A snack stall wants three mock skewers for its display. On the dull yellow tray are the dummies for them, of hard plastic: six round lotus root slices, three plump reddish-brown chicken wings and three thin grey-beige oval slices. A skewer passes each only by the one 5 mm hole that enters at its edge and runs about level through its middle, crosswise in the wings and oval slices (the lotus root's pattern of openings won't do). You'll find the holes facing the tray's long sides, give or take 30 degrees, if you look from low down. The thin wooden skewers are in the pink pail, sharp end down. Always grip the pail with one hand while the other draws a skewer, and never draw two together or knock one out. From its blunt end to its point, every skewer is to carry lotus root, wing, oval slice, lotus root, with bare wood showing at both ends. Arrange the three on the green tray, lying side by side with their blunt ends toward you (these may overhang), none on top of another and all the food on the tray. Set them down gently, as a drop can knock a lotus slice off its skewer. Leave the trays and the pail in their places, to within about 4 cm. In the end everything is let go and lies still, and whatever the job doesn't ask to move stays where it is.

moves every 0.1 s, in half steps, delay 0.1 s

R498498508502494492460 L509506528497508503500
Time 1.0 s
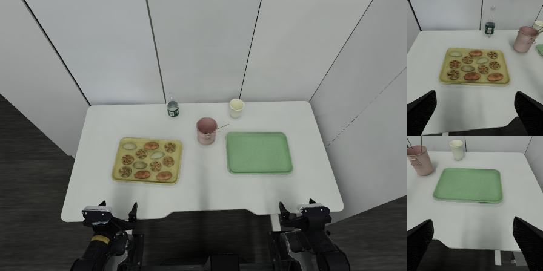C559 R585703304492555583600500509100 L437699301507551586600498493100

R498494514502486486460 L518510557494516504500
R495492520503480479460 L525514580490522507500
R498492519502484481460 L523508565496518505500
R499492522504484477472 L524512564498516508500
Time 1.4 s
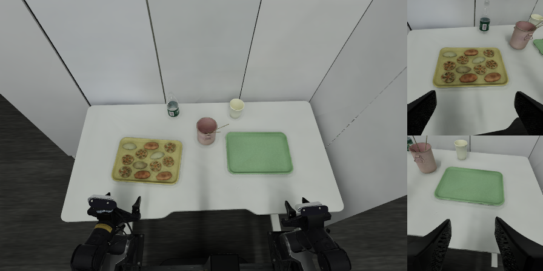C559 R584702305489555583598494517038 L440701310513556582599500484100

R498492523505484476488 L528518568499516511500
R496490527505480474500 L537524578498520514500
R497492521503484479500 L530516560500516509500
R496492523503484479500 L535516558504516511500
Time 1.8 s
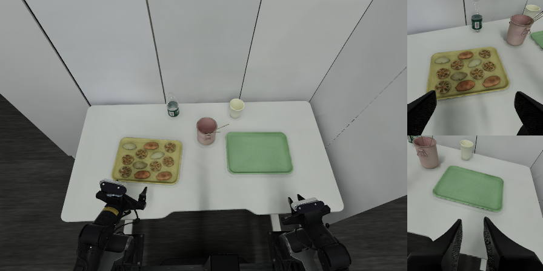C559 R584701308487555583595483526026 L444704321518558579596505474100

R496492523505484476500 L540522562505516513500
R495490526505482474500 L547528570506518516500
R494490522506484478500 L539520555506514511500
R493490521506484478500 L542518552507516510500
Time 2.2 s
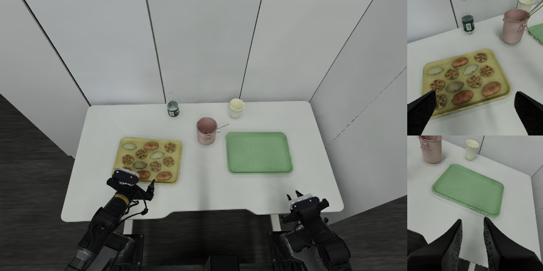C559 R583701311487555582590472533026 L450708330520559579593515466100

R492490523505482476500 L549520556507520510500
R491488524505480474500 L559524564507526510500
R493488521505484480500 L548516548506522505500
R494486522507486479500 L550512549508522502500
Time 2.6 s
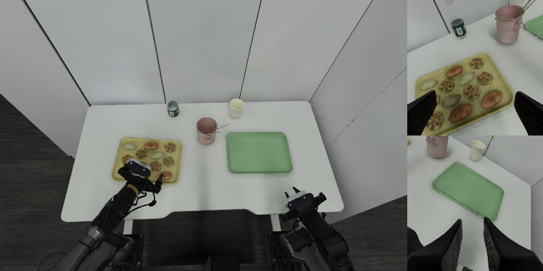C559 R581701313485556581583462542026 L457713339525559576587521456100

R492484523508484477500 L553512557508524502500
R490484526508480473500 L561512568510528502500
R493484521507484479500 L549508551508524502500
R491484520507486479500 L548512553505524498500
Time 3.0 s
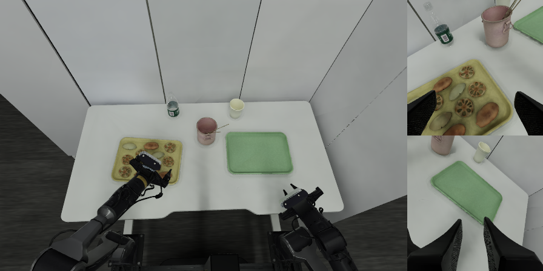C559 R580701316484557581573452548026 L465718347533559574580523445100

R490482522507484479500 L550512558504526495500
R487482525509482476500 L557518568502528492500
R488484521506486483500 L547512550502522492500
R488484521506484481500 L542514552499522488500
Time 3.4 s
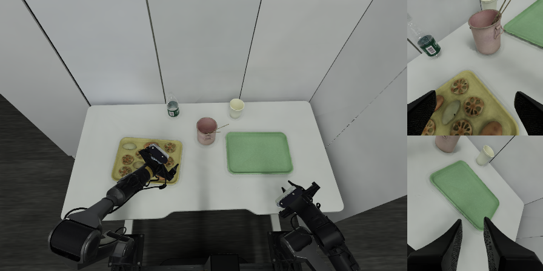C559 R579700318484557581564444552026 L472721357543558569572523435100

R487484523507482479500 L541518560498524486500
R484484526509480476500 L545524571497526483500
R487484523508484482500 L536518552497522488500
R486484522507484479500 L533520553496520485500
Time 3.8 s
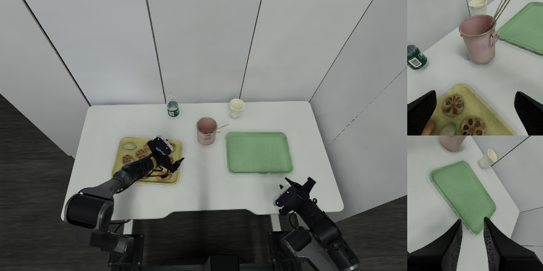C559 R577699321483557580552436556026 L477726366555557562565517426100

R486484522507482479500 L532526559496522485500
R482484525509480476500 L536532569495524482500
R486486520509484480500 L527524552496520485500
R484486521506484481500 L527526547495520482500
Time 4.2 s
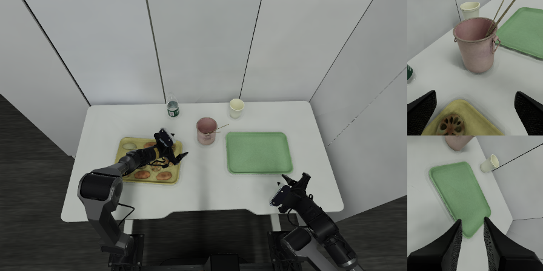C559 R575699323483557580539429559026 L482732376565554553557511419100

R483486523507484479500 L530532551495522482500
R480486524509480476500 L534542560496524480500
R485486519508484482500 L527532543496518485500
R484484521507484479500 L531534538497518483500
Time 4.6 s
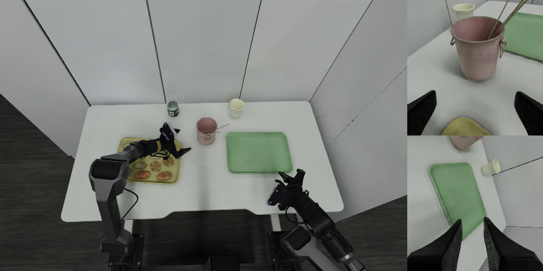C559 R573698326482557580526424560026 L486739385575549544548505412100

R481484522508482477500 L537540539498520481500
R478486525509480476500 L543548546497524479500
R482488520508484482500 L532536530497518483500
R476486524508482477500 L518516513498510490500
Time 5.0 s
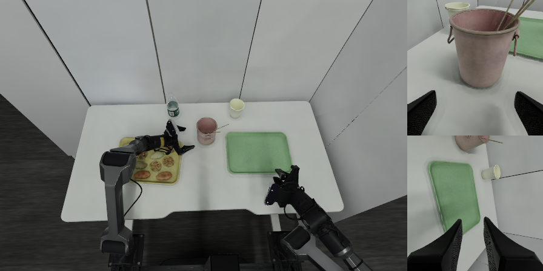C559 R571698328482558580512421560026 L492747392584543534538499408100

R471486529510476469500 L507498503498504495500
R464484534513470462500 L503490503
R462486535514468460500 L502492501
R459486536514468460500 L502494501
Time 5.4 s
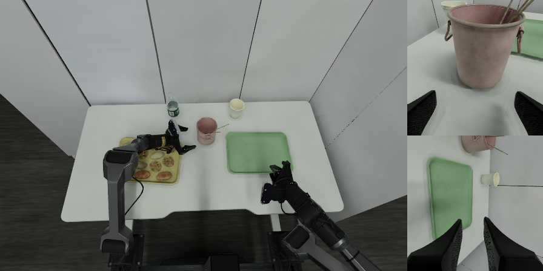C559 R566697332482558579489419557026 L492748392585542533537499407100

R457486535512468459500 L502494501
R456486535512468459500 L502494501
R456488535514468460500
R455490536514468460500
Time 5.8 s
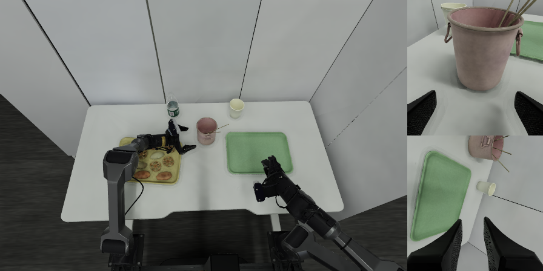C559 R560697337481559579463422549026 L493747392585541533537498407100

R453490536514468460500
R450490537515468458500
R448492536515468458500
R448494538514468460500
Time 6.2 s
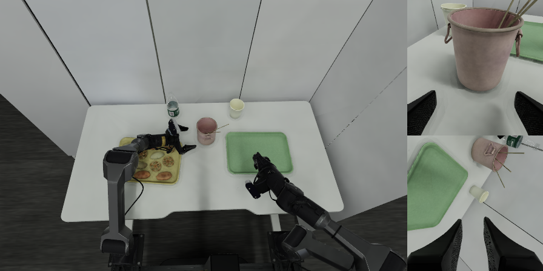C559 R553697342481558579438430537026 L493747392585541533537498407100

R448494538514468460500
R446496537514468460500
R444496536514468460500
R442496535516468459500
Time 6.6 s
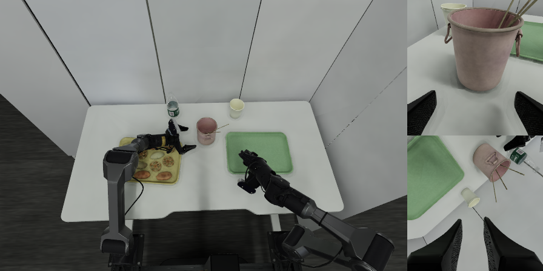C559 R546698348482558579419445522026 L493747392585541533537498407100

R441498537516466459500
R440500539516466459500
R439502538516468461500
R437504537516468461500
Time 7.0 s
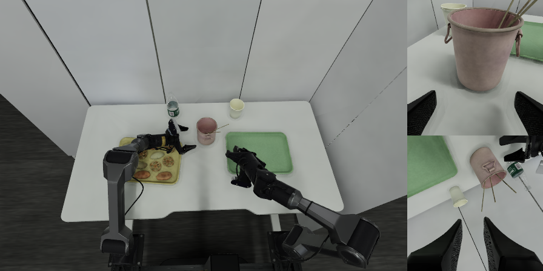C559 R537699353480557580407464503026 L493747392585541533537498407100

R436504539516468459500
R435504541516468459500
R433506540516468459500
R437508537516468461500
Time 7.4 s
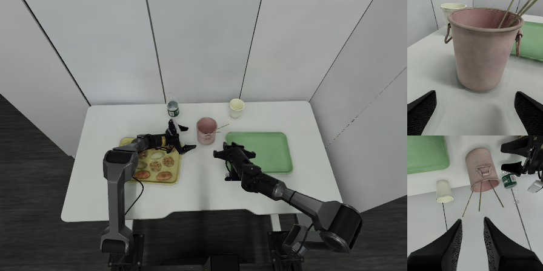C559 R527701359480556580402485486026 L493747392585541533537498407100

R443508533516472465500
R452506529513476471500
R467502520508484482500
R471500515508488486500
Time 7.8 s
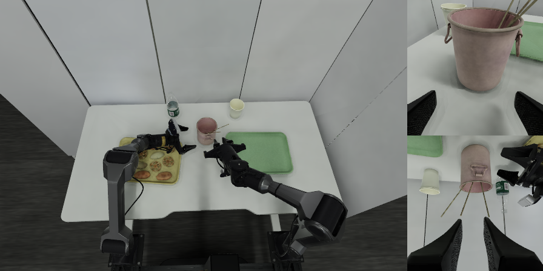C559 R520703364478555581404501473026 L493747392585541533537498407100

R474500514508488486500
R474502514508488486500
R475500515506490487500
R476500513506490487500
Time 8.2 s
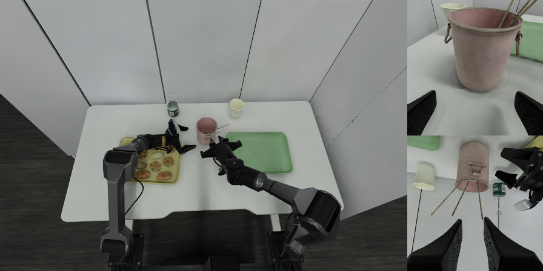C559 R517704366478554581405508469026 L493747392585541533537498407100

R477500512508490488500
R479502512505490489500
R482500511506492492500
R487498509505494494500
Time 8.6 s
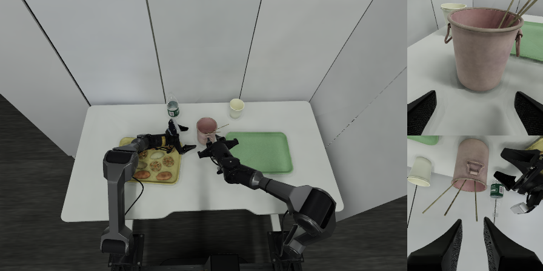C559 R515705367477554581407513465026 L493747392585541533537498407100

R491496505
R494496504
R494496504
R492496503
R494496504
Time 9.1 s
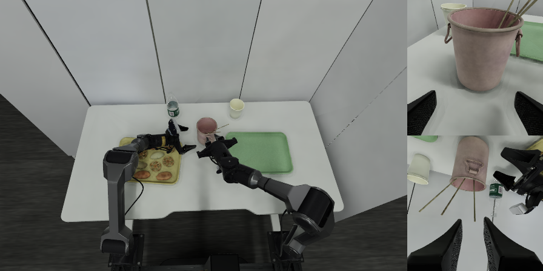C559 R514704368477553581408514464026 L493747392585541533537498407100

R497498503
hold
hold
hold
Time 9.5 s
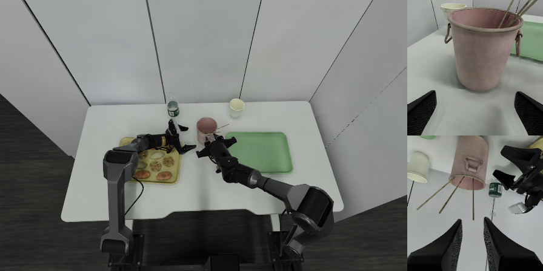C559 R513704368476553582408515464026 L493747392585541533537498407100

R494510517500502500500 L521496503
R489520534500504500500 L544492505
R489524539 L561494510
R494522537 L567498513
R499512526 L550504512
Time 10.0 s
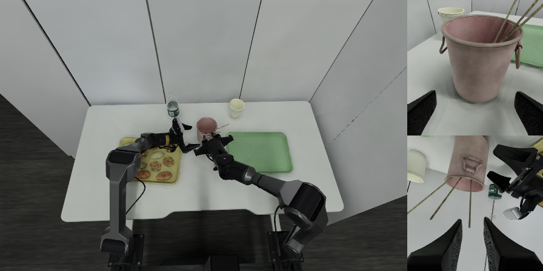C559 R511708373477553582408517463026 L500745393586540532536499407100

R499510522 L538508513
R500508520 L532508512
R500508520 L531508514
R501508518 L528508511
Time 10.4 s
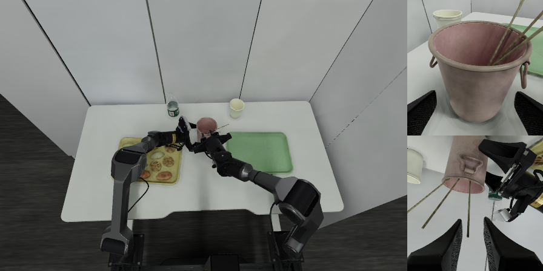C559 R510710375477553582409516463026 L505745395586541532536499407100

R501506512 L521508507
R503502508 L519508506
R505500504 L519506506
R505498504 L521506507
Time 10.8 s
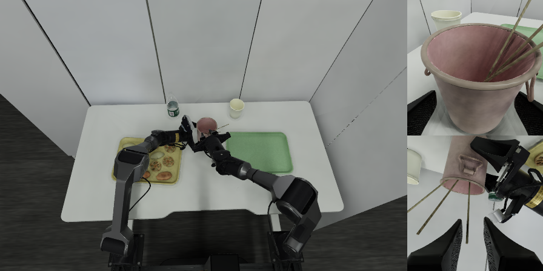C559 R509711377477553581409516463026 L508746396585541532536498407100

R505498504 L521506507
R505500504 L515506505
R505500502 L510508502
L506508501
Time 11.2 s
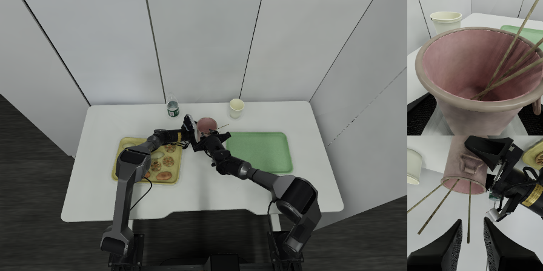C559 R510710377477553582408516464026 L510745397586540533536498407100

L504508500
L504506500
L504506500
L504506500
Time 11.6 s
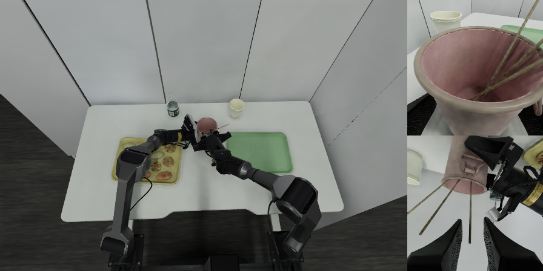C559 R510710377477553582408515464026 L510746397585541533537498407100

L504504500
hold
hold
hold
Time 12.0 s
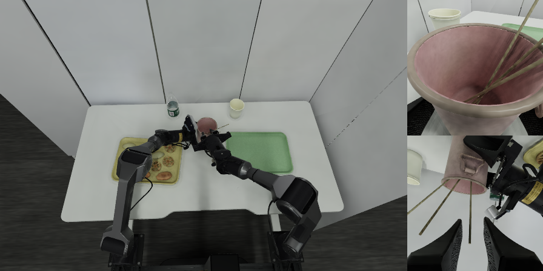C559 R510710377477553582408515464026 L511747397585541533537498407100

hold
R500500500498500499474 L500500500501500498460
R500500500498500499474 L500500500500500500460
R500500500500502500487 L500500500500500500460
L498500499502502501460
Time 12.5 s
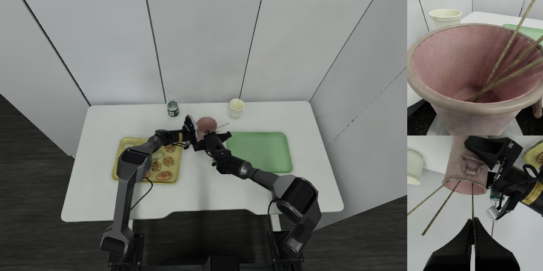C559 R510710377477553582408516464001 L511746397585541533537498407090

L498500499502502501460
hold
R500492496
R501482489
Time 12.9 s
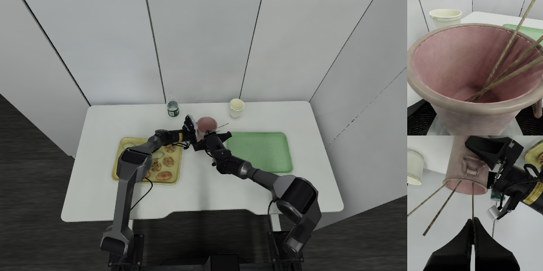C559 R510710377478553582408516465001 L511746397585541533537498407090

R502468481
R501454474
R503436464504498500499
R507426457
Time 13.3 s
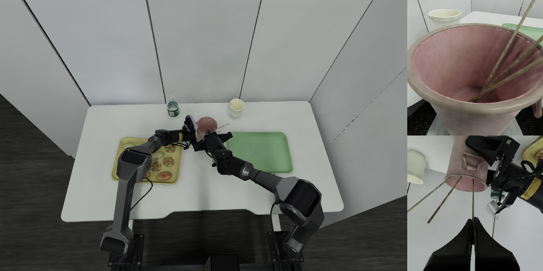C559 R511705374478553582407515465001 L511747397585541533536499407090

R511420448506496501499
R515422443506496501499
R514444456
R515456458
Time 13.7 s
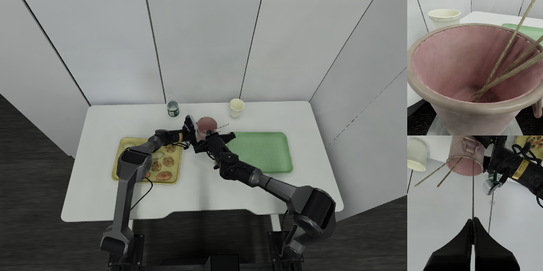C559 R511692366474549583408513464001 L511747397585541533536499407090

R516464461503498497499
R516464461
R512470468
R512476475
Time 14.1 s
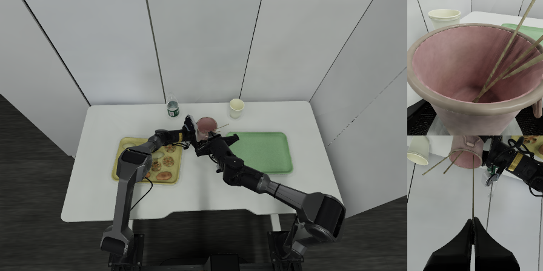C559 R513686361474548584408514463001 L511747397585541533536499407090

R510480478502500496499
R509482480
R508482482503498497499
R507482484
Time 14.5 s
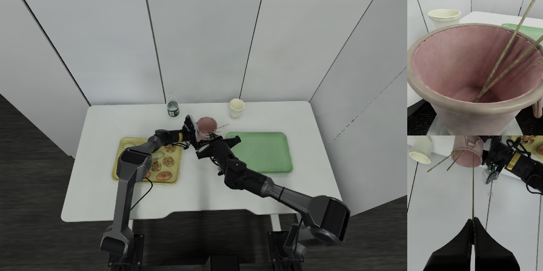C559 R513683358474548584408515463001 L511747397585541533536499407090

R507482485
R509486484
R508488488
R506490492
